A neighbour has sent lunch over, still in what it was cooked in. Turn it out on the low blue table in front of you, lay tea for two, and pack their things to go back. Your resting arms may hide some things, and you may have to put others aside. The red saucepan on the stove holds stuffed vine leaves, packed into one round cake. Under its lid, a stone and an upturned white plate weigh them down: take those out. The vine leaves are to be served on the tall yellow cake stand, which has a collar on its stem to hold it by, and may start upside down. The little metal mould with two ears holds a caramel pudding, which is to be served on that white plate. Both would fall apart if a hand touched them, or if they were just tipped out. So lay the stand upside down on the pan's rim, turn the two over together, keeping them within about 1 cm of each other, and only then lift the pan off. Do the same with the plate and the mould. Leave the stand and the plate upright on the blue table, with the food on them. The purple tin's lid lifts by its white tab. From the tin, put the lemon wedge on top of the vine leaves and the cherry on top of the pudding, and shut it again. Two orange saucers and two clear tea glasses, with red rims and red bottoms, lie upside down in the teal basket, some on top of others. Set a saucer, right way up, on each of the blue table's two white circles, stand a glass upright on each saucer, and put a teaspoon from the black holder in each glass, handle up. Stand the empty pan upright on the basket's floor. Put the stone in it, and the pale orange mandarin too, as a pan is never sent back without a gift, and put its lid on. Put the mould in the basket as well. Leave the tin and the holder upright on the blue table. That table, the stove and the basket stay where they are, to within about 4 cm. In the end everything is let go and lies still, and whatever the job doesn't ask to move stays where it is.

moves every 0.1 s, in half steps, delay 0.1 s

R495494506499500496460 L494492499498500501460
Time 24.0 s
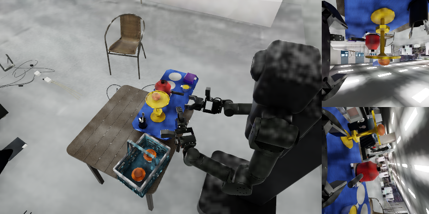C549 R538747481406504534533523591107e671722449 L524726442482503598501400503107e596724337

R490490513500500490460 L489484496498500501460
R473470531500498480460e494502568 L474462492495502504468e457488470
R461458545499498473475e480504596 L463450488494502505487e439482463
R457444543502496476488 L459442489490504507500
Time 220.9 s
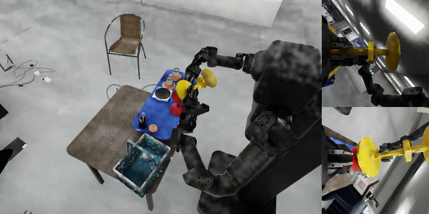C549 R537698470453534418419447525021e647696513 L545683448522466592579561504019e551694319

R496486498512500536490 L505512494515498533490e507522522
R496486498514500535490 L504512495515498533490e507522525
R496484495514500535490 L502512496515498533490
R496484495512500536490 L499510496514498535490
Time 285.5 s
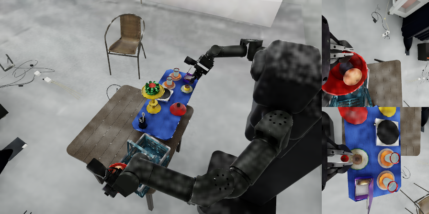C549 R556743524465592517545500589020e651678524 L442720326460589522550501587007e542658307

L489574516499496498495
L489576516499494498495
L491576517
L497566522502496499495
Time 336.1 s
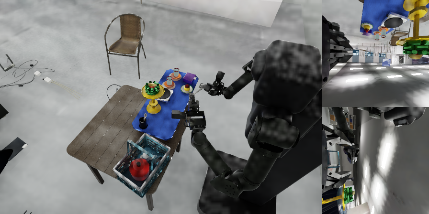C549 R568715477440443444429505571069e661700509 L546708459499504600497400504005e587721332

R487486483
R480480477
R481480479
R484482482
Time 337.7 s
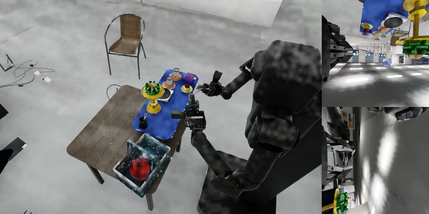C549 R560707468440443445430506571035e658700509 L546708459499504600497400504005e587721332

R500500500500500500472
R500500500500500500487
R502500499500498500492
R502500499500498500492
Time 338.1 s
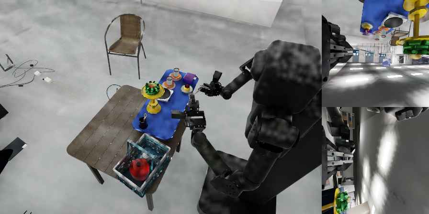C549 R560707468439442445430506571010e658700509 L546708459499504600497400504005e587721332

R502500499501498502492
R503500498
R502500499
R500500497
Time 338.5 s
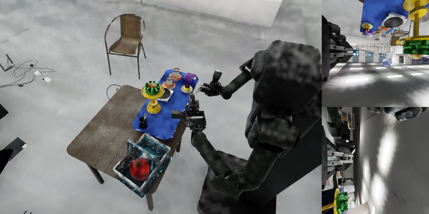C549 R560707468440442445429506571010e658700509 L546708459499504600497400504005e587721332

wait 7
L500500500502500499530
L500500500502500499530
L503502500500500500523
R498500504 L503500500500500500506
R498500504 L506500501
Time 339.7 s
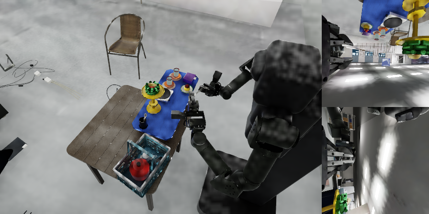C549 R560707468441442444429505570010e658700509 L545709459498503600497400503033e587721331

L506500501
L506500501
L506500501
L506500501
L505498494
L504498489
R497502510501504494492 L503500470
R496502518503504490492 L502502456
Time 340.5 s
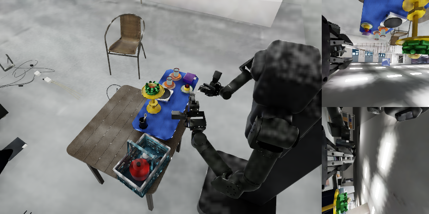C549 R560707468440443445430506571010e658699510 L545708457498503600497400503033e588721330

R495504536508506484492 L496504448
R489506551507512477492 L493506448
R487506563511514472492 L481510459494494512506
R487506565513512470492 L471516472488486524506
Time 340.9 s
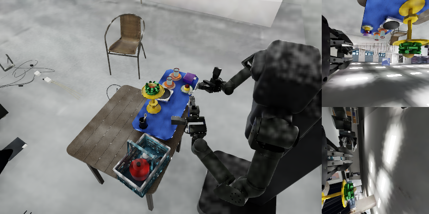C549 R557709478427456448437514577010e663690516 L543709447496504600500400504034e589718322

R486502571513514470492 L462514486486482531500
R486502571511514469492 L458516494486484531500
R487504568511514469492 L456514498485484529500
R485502569513514470492 L454514500483484531500
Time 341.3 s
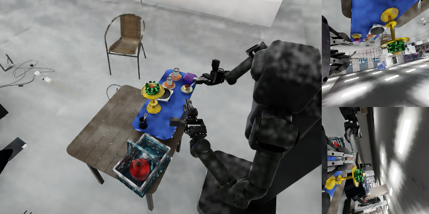C549 R554711493414479454450521584010e667676522 L534713445482513597521404517038e589718320

R485502569511514472492 L458512502482486529500
R486500571511514472492 L460514503481486527500
R485502569511514469492 L458512504479486529500
R486500571513514470492 L458514504479488529500
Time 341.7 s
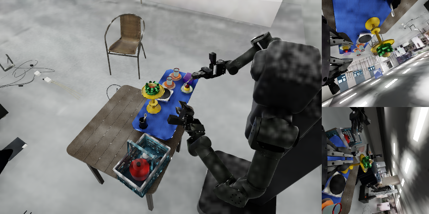C549 R552713507407503463465525590010e670663525 L525716445467522592537414534038e587718322

R485498569513514470492 L458512504478490527500
R485500572513514470492 L457516503475488524500
R483496571511514472492 L455514504474488525500
R483496573511514472492 L455514504474490525500
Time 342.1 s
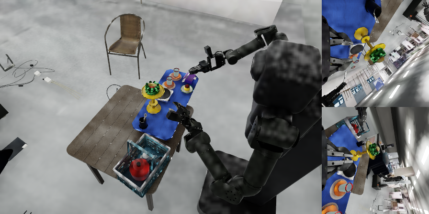C549 R549715521407526474480524595010e671655526 L515720444454530583548430552038e582717325

R483496573513514470492 L457514503473492523500
R483496576513516470492 L457516503469492521500
R481494575512516473492 L455516504467492520500
R480494573511514474492 L456514506469494521500
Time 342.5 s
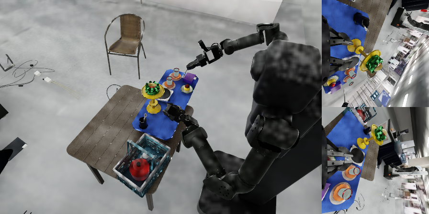C549 R547716534413547485494520598010e670654526 L507723444444538574553448567038e576716328

R479494571511514474492 L456514506469494519500
R479492571511514474492 L455514504467494515500
R481492560509512476492 L454512505464496515500
R481490555508512481492 L454510505464496515500
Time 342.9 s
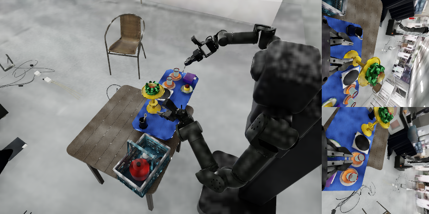C549 R545718550426567498508512599010e661660528 L496728444435548558554476580038e567714335

R484490545506510485492 L456510506467498513500
R488494540505508486492e452522499 L459510506467498510500
R487494533504506489492e456518498 L464508502470498507500
R488496524503506490492 L468504504475500504500
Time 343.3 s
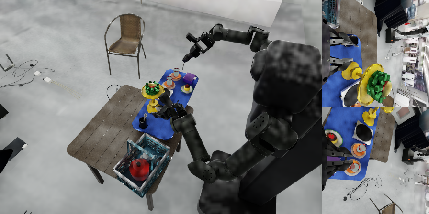C549 R543718557433574505515507599010e653664528 L489730444430555546554497584038e560710342

R491496522504506492492 L474506502480500503500
R493498520504504492492 L478504504482500503500
R496500521504504492492 L482506503482500503500
R495498516502504493492 L482504503484500502500
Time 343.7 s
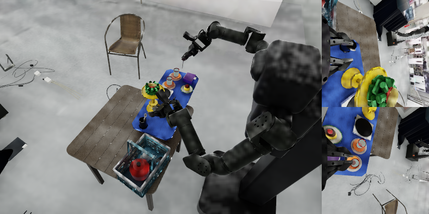C549 R542717562438578509518503598010e646665528 L484732444429560538553510584038e555707347

R496498511 L490502503490502500500
R496500511501502494492 L490502503493502500500
R498502514502502493492 L488504501490500500500
R496500511502502496492 L490504500488500501500
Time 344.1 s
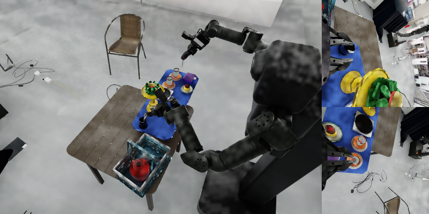C549 R542718564441580511521501598010e642665527 L481733444429562533553517583038e552704351

R499500506 L491502502490500500500
L491504502490502500500
L494502502
hold
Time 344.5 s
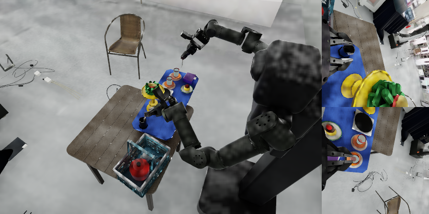C549 R541717565442581512521501598010e641665527 L479733444429564529553522582038e550702353

hold
hold
R492502503 L501508502
R485504504 L500514503500498500500
R469510506 L495520504
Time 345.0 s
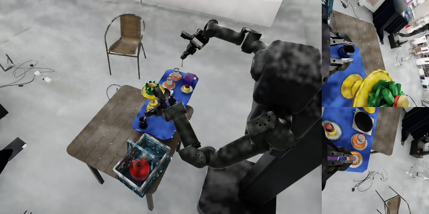C549 R541718566443581512521500598010e639665527 L479734444429564529553523582038e550702354

R457516510 L495526506
R455528507 L492524506
R462538506 L492520506
R481544505 L490514507
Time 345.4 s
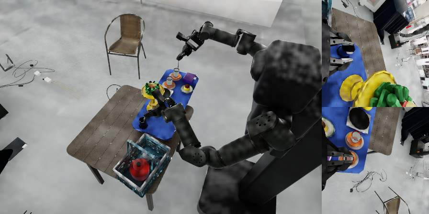C549 R533722568442581512521500598010e632667525 L477738445429564529553522582038e550702355

R491544502 L492514506e490490500
R500542500 L490510507e489488498
R500540497 L486510501
R503532500 L487510503
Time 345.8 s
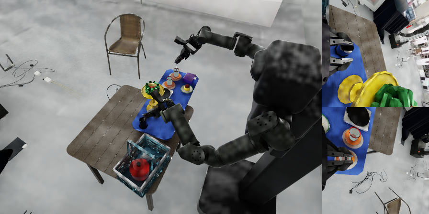C549 R531730568442581512521500598010e628669524 L475741446429564529553522582038e549701356

R503528500 L488510504
R502524499 L492506506
R500522497 L494504505
R502516499 L497502502
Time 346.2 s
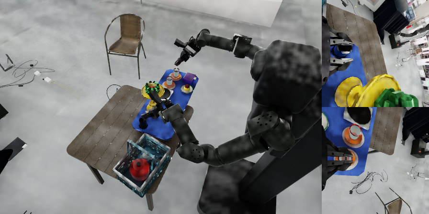C549 R531735568442581512521501598010e628671523 L473743447429564529553522582038e548700357

R503514500 L498502501502500499463
R500516500 L500500503502500499463
R500516500 L500500500500500500475e491490494
R502516499 L500498500501500502495e490490493
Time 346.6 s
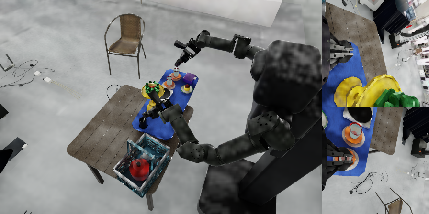C549 R531737568442581512521500598010e628672523 L473743447429564529553521582006e548700357

R502516499
R502514499
R502508499
hold
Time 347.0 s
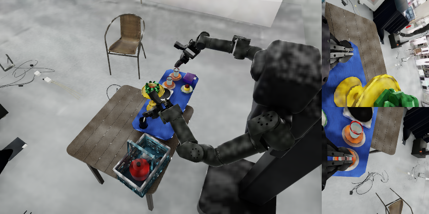C549 R531739568442581512521501598010e627673522 L473743447429564529553522582005e547699356

hold
hold
R502502499499500498540 L500494500
R500500500499500498540 L500486500
R500498500500500500534 L498468501
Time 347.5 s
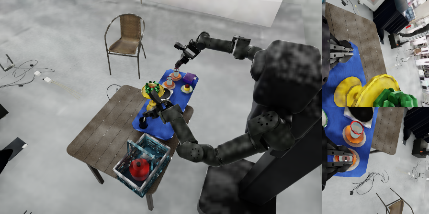C549 R531740568443581512521501598025e627673522 L473743447429564529553522582005e547698356

R498498501500500500515 L497454500
L497438500
L500430497
R503490498 L510432497504502502497
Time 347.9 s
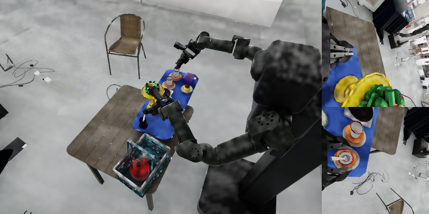C549 R531740568443581512521501598050e627673522 L474732447429564529553522582005e545697355

R506482498 L519442495508504504497
R510472500 L522464493513510507497
R513468500 L522482493514514509497e505508441
R511466502 L522494489514514509497
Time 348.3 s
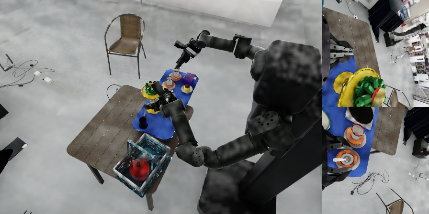C549 R532736567443582511521501598050e629672523 L477722447428558537557518580005e545696350

R512466503 L526494491516514511497
R517456492501500502521 L537490486520518513497
R521446481501500502521 L550486487524522515497
R516462475492500503514 L543494484517516512497
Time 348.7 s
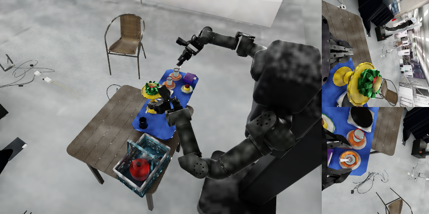C549 R535729566443581512521501598061e633669525 L483718446429545554565512575005e548698337

R509480473484498505500 L533502487512512509497
R508492471481498505500 L530498493512512506497
R508490474481498505500 L528496491512512506497
R509490456472498506500 L537492489517516512497
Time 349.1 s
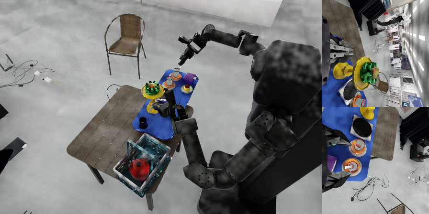C549 R537724558440580500519514597070e637668526 L490715444432532566572509569005e553699325

R509490440466498508500 L547490489522520516497
R511492436466496508500 L553498487523522513497
R512492433466496508500 L552498488523522513497
R512492433466498508500 L549496488524522515497
